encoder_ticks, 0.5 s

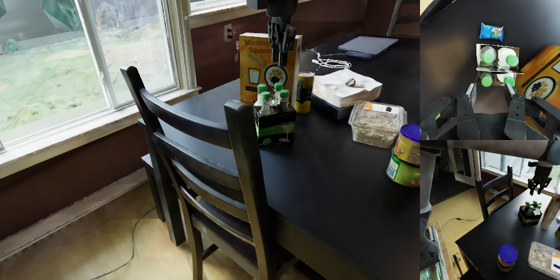R joints -199 -63 74 -100 -90 -91, 681 -90 262, -1 0 -100, 95 -30 -1, 42. Camera 96 396 482, 77 -34 -53, -45 -89 -8
-213,1329,2892,906,1022,1009,42

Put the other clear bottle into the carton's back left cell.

-230,1281,2936,907,1021,991,42
